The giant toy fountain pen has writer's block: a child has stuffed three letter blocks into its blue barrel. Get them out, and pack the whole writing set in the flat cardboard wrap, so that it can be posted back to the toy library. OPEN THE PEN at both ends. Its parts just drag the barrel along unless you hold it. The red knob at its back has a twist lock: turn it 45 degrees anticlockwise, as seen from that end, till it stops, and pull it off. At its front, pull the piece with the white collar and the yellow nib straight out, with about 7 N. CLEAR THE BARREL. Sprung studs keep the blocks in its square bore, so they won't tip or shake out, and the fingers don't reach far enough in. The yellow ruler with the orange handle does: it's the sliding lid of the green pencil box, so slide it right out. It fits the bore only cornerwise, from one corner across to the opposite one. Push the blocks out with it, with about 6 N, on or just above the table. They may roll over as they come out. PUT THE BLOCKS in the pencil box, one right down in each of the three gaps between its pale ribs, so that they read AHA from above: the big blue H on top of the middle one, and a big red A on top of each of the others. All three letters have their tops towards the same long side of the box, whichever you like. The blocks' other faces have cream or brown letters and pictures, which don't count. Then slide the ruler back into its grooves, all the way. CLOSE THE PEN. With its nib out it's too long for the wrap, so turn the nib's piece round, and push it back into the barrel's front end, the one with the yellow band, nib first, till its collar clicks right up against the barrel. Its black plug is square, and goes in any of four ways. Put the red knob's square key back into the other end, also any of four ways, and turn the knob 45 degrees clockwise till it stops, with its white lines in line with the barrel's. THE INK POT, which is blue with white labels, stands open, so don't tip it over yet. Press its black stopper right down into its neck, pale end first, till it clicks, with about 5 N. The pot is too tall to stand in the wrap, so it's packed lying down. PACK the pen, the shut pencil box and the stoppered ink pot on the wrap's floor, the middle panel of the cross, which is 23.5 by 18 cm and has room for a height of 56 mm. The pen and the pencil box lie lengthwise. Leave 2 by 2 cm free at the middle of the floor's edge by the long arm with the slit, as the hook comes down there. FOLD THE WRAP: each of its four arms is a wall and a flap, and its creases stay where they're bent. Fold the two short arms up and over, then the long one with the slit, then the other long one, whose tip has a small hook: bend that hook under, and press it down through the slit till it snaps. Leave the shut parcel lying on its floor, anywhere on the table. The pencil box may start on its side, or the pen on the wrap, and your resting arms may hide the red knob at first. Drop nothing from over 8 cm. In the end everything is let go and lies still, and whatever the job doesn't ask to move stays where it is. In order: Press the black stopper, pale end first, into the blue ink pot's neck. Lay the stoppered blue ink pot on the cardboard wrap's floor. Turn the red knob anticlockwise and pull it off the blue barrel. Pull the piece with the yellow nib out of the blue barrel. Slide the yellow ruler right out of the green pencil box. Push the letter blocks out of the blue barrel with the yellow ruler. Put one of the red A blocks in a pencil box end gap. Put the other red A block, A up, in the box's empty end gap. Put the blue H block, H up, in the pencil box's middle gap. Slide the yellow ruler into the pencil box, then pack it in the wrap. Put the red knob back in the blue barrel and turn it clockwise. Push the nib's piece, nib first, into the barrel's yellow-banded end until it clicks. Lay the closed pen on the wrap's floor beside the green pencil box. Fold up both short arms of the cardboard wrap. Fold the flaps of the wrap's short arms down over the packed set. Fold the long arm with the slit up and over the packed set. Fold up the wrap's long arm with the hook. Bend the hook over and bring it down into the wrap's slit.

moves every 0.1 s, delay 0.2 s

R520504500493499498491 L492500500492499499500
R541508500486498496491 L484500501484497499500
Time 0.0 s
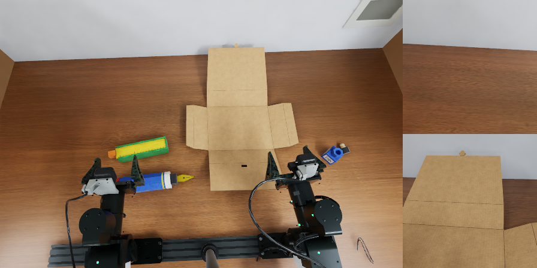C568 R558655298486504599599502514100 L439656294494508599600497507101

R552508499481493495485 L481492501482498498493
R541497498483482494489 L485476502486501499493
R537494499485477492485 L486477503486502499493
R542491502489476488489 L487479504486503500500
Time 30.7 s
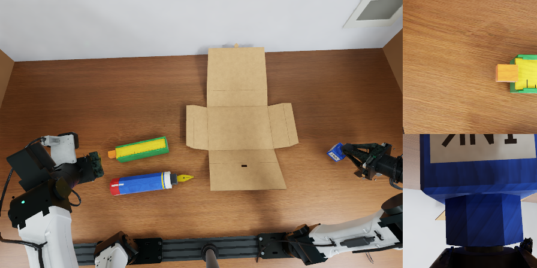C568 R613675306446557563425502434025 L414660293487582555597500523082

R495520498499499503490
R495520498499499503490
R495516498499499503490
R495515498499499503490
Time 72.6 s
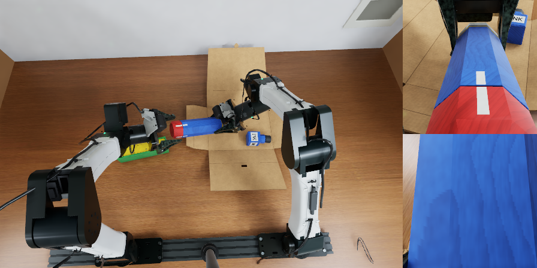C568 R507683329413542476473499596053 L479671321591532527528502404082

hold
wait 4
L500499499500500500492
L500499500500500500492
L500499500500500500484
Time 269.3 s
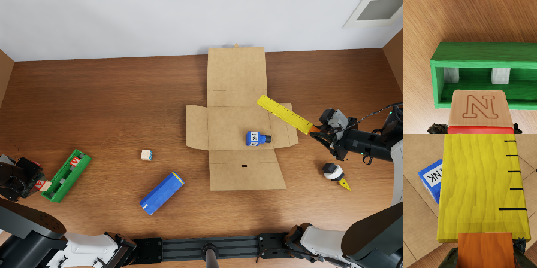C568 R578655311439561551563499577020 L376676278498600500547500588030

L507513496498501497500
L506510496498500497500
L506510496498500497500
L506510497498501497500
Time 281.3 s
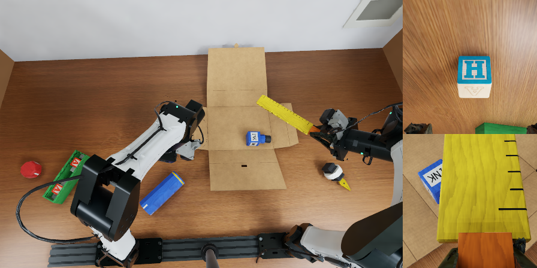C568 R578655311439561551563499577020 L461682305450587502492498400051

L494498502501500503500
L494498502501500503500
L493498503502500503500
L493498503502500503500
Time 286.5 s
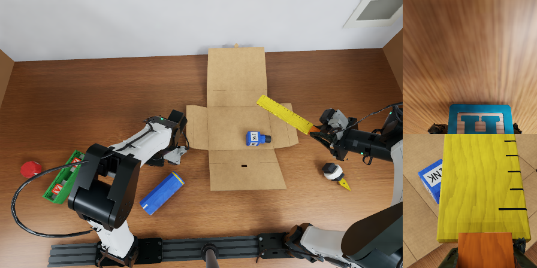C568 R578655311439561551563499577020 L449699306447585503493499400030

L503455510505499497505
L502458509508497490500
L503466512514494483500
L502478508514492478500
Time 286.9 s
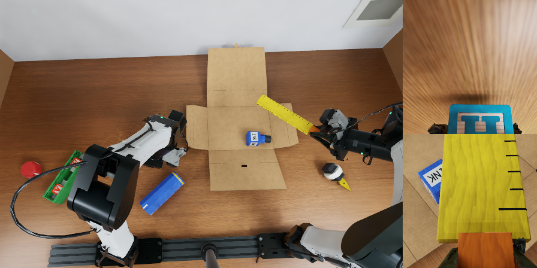C568 R578655311439561551563499577020 L448693305448585500494497400030

L502488501511492476500
L504492498509492474500
L506492499510492473500
L508491500510492472500
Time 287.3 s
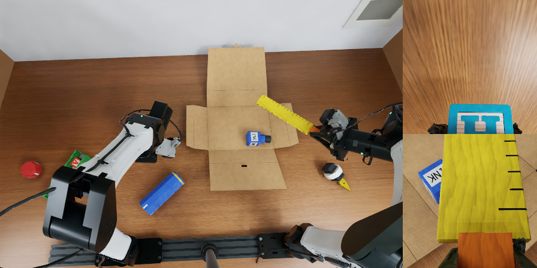C568 R578655311439561551563499577020 L447689306466594508506510401030

L508490499510492472500
L508490499511492471500
L509490500511492471500
L510490500511492471500
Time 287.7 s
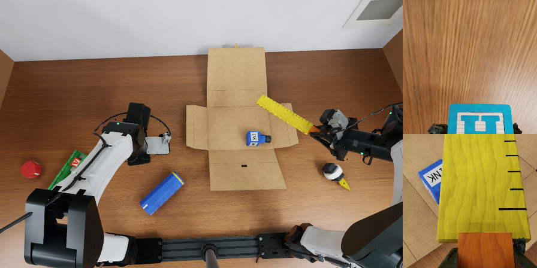C568 R578655311439561551563499577020 L446689306490598515522517404030

L511490500512493471500
L510489500512493471500
L510487500512493471500
L511487501512492471500
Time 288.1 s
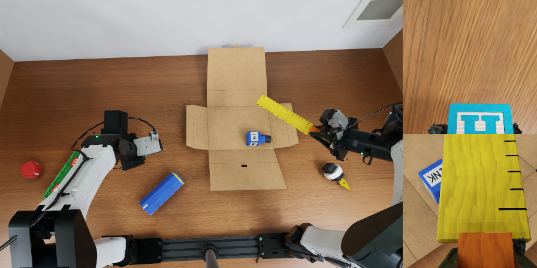C568 R578655311439561551563499577020 L445690306513596525537519409030

L511486501512492470500
L511486501512492470500
L511485501512492470500
L511488499510492469500
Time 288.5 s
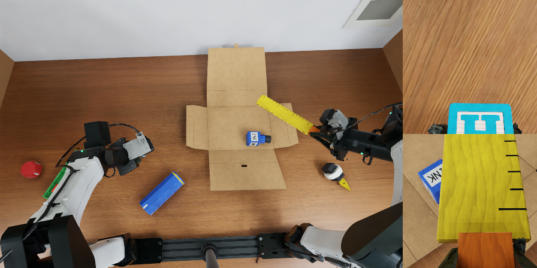C568 R578655311439561551563499577020 L445690306533587538551517416030

L511491498509492469500
L511490499509492469500
L511490498509492468500
L510498496506494472500
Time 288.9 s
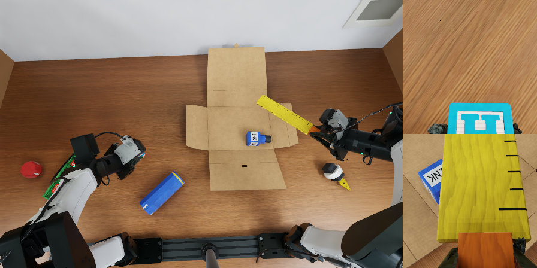C568 R578655311439561551563499577020 L445690306548571552564512424030

L509505495504496476500
L509510495501499483500
L508511496500500488500
L506509498501501492500
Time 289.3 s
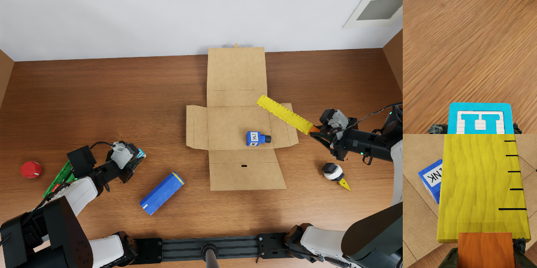C568 R578655311439561551563499577020 L445694305557557559571503429030

L504507499501500494500
L504502498501501495500
L504498499501501496500
L503497499500501497500
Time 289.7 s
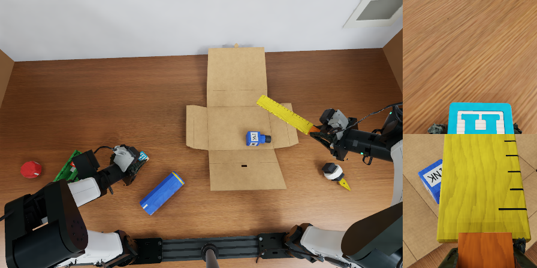C568 R578655311439561551563499577020 L446698305559554560571501429030

L502497499
L502497499
L502497499
L502497499
L502497499
L501497500
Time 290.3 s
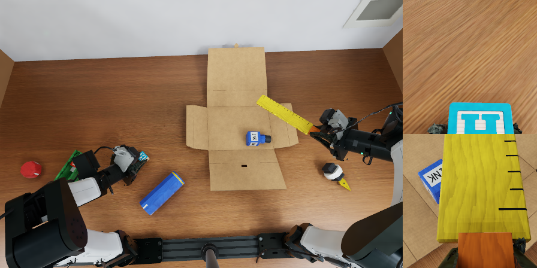C568 R578655311439561551563499577020 L447698305560554559570500429030

L501497500
L500497501
L500497501
L500497501
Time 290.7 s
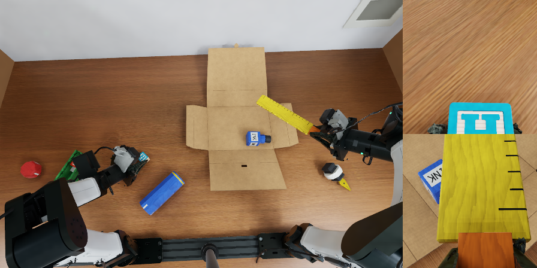C568 R578655311439561551563499577020 L447698304561553559570498429030

L500497502
L500497502
L500497501501500499524
L500497501501500499524
L500497501501500499514
L500498502
L500498501
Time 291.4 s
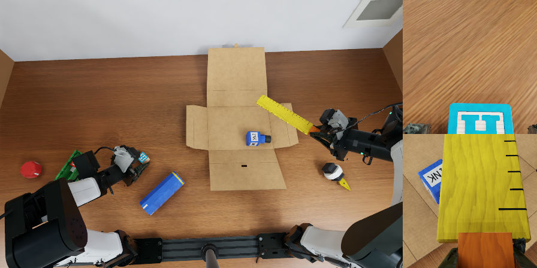C568 R578655311439561551563499577020 L447697304561553559570498429053

L500498501
L491480499503500501500
L482461497506500502500
L481451504507502509500
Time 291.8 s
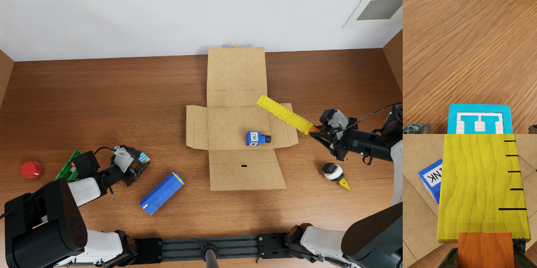C568 R578655311439561551563499577020 L447698302562554557571493430053

L485450514509504516500
L492462514501504520500
L494473512494502522500
L495477513491501524500
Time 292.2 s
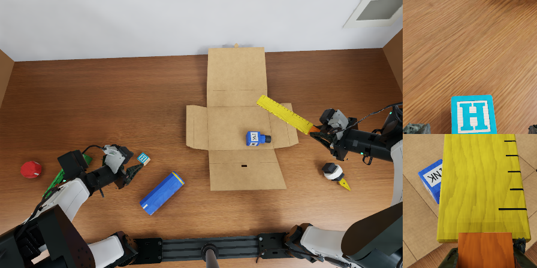C568 R578655311439561551563499577020 L444686300560559555571493429053

L494477514490499525500
L493481514487497525500
L492484513485496525500
L491484513486496525500
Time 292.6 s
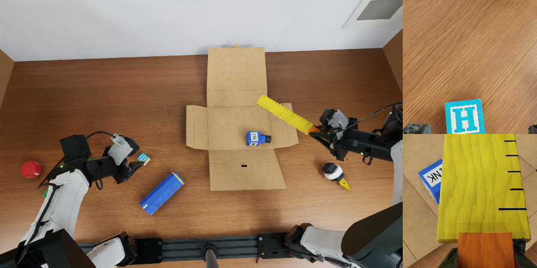C568 R578655311439561551563499577020 L447681301550577540567494426053

L490484513486496525500
L490485513486496525500
L490485513487496525500
L490486513488496526500
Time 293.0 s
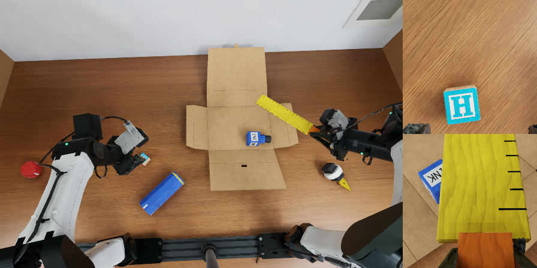C568 R578655311439561551563499577020 L448677302533592521567493426053

L490486513488496526500
L492487514490496524500
L493487515493497522500
L492500511497497516500
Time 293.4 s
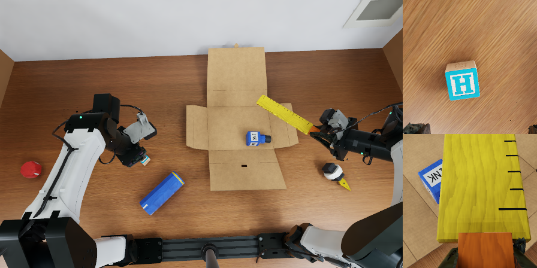C568 R578655311439561551563499577020 L449674303513599503568493427053

L492513507500497511500
L492511504501497507500
L493506501500498505500
L495502502500499504500
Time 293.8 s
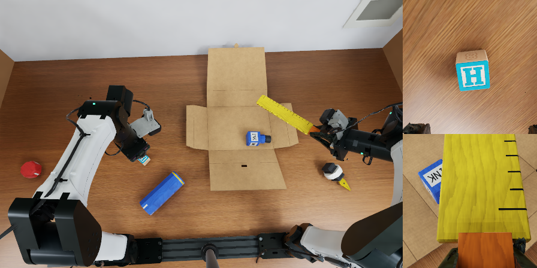C568 R578655311439561551563499577020 L448676304503600498569496428053

L495501503501499504500
L495500503501500504500
L495500503501500504500
L495500503501500504500
L496500503501500504500
L496500503501500504500
L495500503501500504500
L495500503501500504500
L495500503501500504500
L496500503501500504500
L496500503501500504500
L496500503501499503500
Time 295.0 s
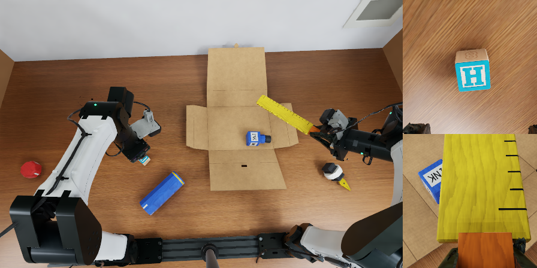C568 R578655311439561551563499577020 L447676304503600498570496428053

L497500503501499503500
L497500503
L499512503502497502500
L502524503502495502500
L502534497500493502500
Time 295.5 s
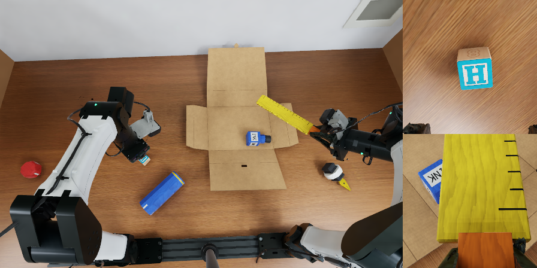C568 R578655311439561551563499577020 L447677305502600499570498429053

L503534494499493502500
L502525495499494502500
L502519496499495502500
L501517498500496502500
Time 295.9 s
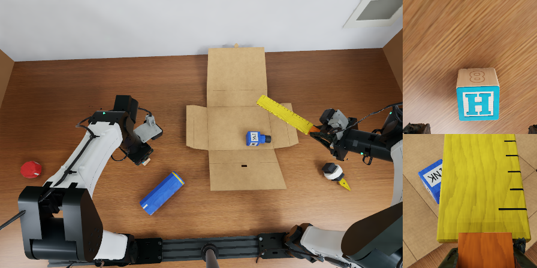C568 R578655311439561551563499577020 L448687304502600500574498433053

L501513498500497502500
L500512498
L501511500
L500510500
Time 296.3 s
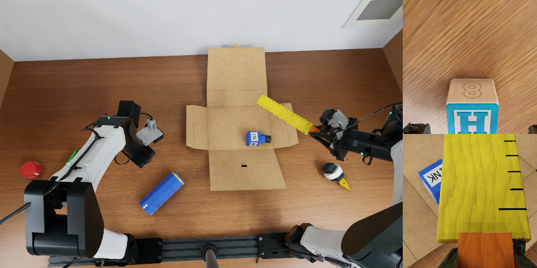C568 R578655311439561551563499577020 L448692304502600500577498436053

L500510499
L500510500
L500510499
L499507498499500503500
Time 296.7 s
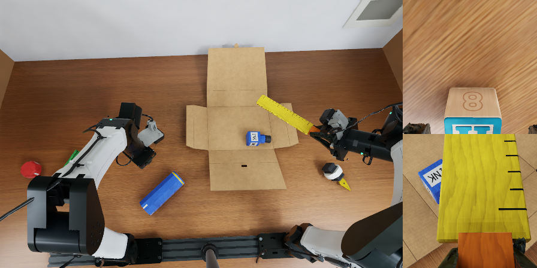C568 R578655311439561551563499577020 L448694304502600500577498436053

L497504497
L498502498
L498502498
L498501499
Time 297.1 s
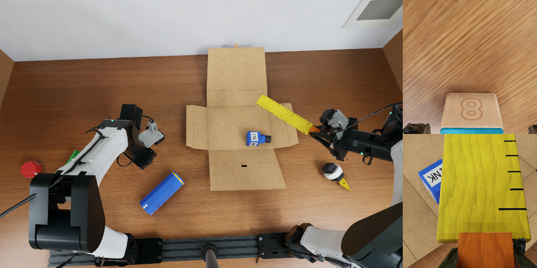C568 R578655311439561551563499577020 L448696303502600499577498436053

L498501499
L498501500
L498501500
L498501500
L498501500
L498501500
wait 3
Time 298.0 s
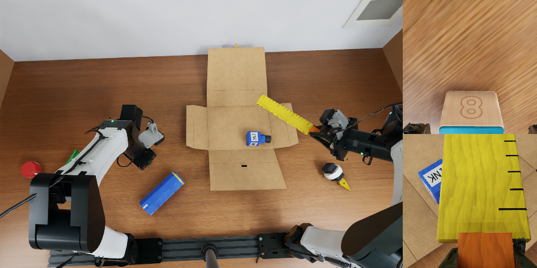C568 R578655311439561551563499577020 L448696303501600499577499436053

hold
L501500500500500500495
L501500500499500499495
L501500500499500499490
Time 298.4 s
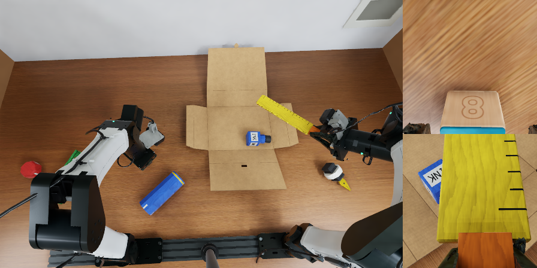C568 R578655311439561551563499577020 L448696303500600499577499436052

L500500500500500499490
L500499500500500500490
L500499500500500500490
L500499500500500500490
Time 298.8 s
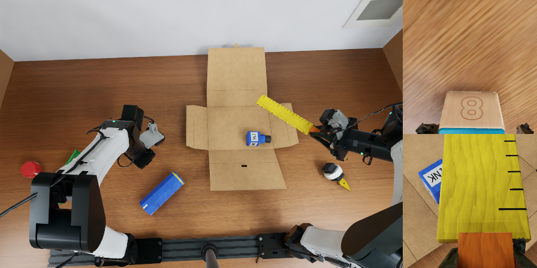C568 R578655311439561551563499577020 L448696303500600499577499436038

L500499500500500499490
L500499500500500499490
L500499500500500499495
L500499500500500500495
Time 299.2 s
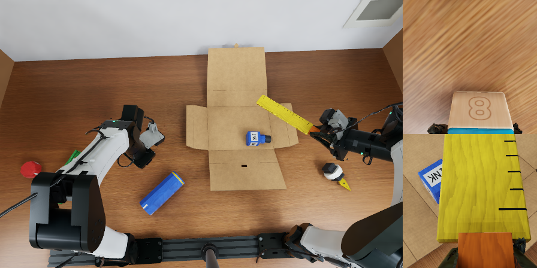C568 R578655311439561551563499577020 L448696303500600499577499436030

L498478503502500500495
L495457506504500500505
L484451507506489499500
L474452514511478500500
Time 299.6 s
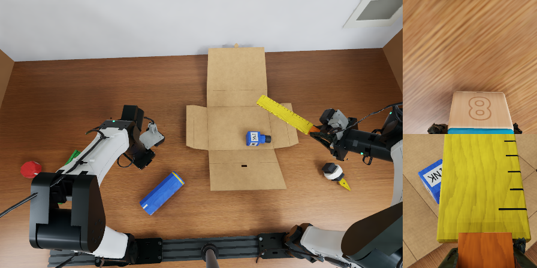C568 R578655311439561551563499577020 L447695299499600493577496436030

L463467503507469500500
L459479493503464500500
L457478496505462500500
L457474500507462500500
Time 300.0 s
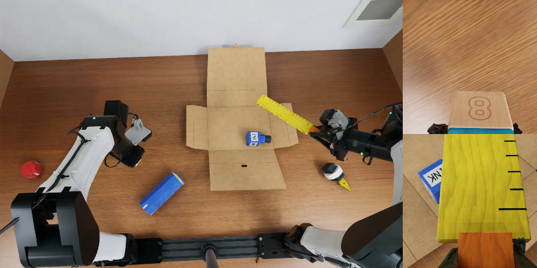C568 R578655311439561551563499577020 L438686299500600497591499458030

L458474499507462500500
L458474500506462500500
L457476499505461500500
L456479498504461501500
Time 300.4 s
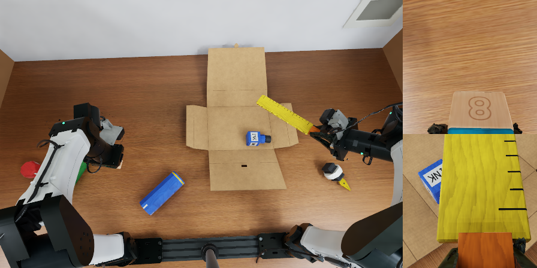C568 R578655311439561551563499577020 L424683296501600497600499497030

L456480497504461501500
L456481496504461501500
L455482496503461501500
L455483494503461500500
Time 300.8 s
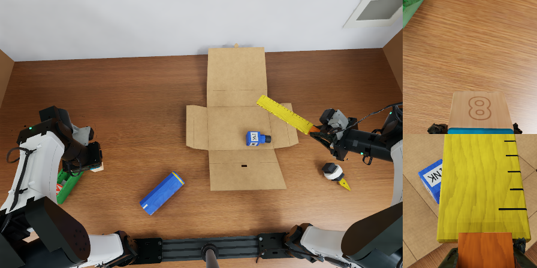C568 R578655311439561551563499577020 L410679293500600499593500537030

L456484494503461500500
L457484494503461501500
L462486496503462501500
L466488497503463501500
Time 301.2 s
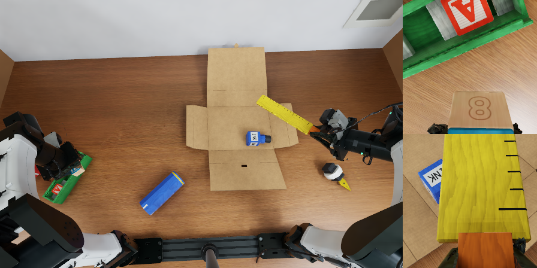C568 R578655311439561551563499577020 L396676289500600499571501570030

L469494499503473501500
L470499501503482501500
L480508501502490500500
L489515501501495499500
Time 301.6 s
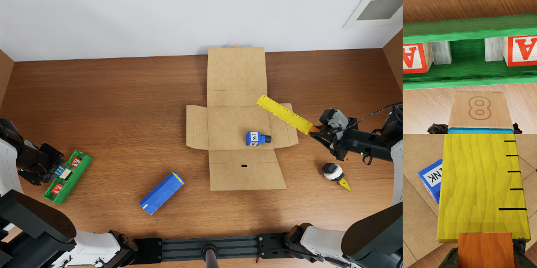C568 R578655311439561551563499577020 L387676287501600498547501588030

L494509501
L499505498499499499500
L499501498
L498500498
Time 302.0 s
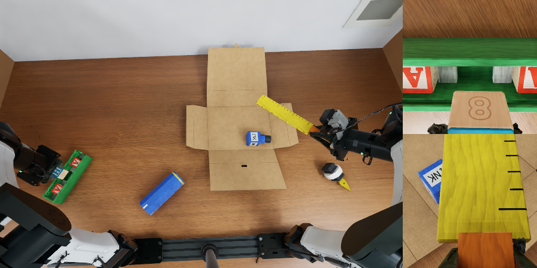C568 R578655311439561551563499577020 L385679288500600499544501590030

L499501498
L499500498
L499501498
L499501498
L499501498
L499500498
L499500498
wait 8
